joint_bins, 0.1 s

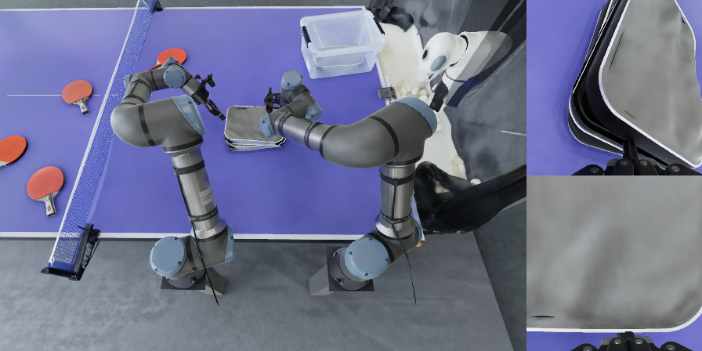R joints -57 -118 -98 -44 84 -55, 641 -84 79, 19 1 -98, 98 -5 19, 1. L joints -74 -132 -73 -98 58 91, 655 210 84, -30 -64 -71, -81 -22 54, 0. Camera -169 -3 1094, 46 2 -89, 1 -100 -1

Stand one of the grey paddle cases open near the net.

123 127 124 139 142 123 1 128 129 128 127 128 128 0
